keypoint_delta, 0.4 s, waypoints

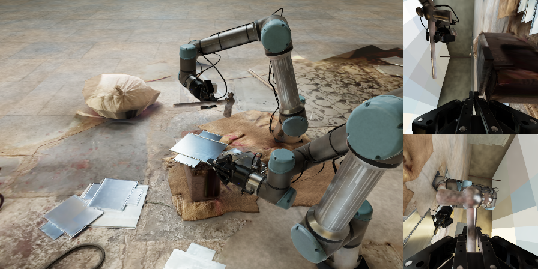R 46 563 1144, 41 0 -91, 12 -99 6, 22. L 33 710 942, -79 0 62, 0 100 0, 6. Camera 908, 0 53 85, 100 0 0

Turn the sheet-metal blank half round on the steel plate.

R500500500504478501499522498 L411501446582494565582505566
